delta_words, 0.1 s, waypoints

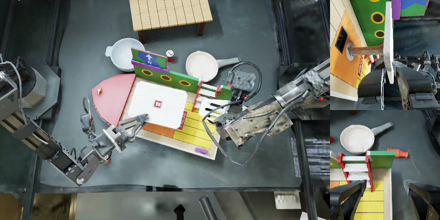R 180 680 222, 16 83 53, 96 0 -30, 63. L -52 678 186, 71 6 71, 4 -100 4, 6. Camera 825, 1 95 30, 100 -1 0

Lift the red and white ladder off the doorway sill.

R left 1 up 1 away 1 tipaway 0 open 1 L up 7 tipnear 1 tipleft 3 close 6
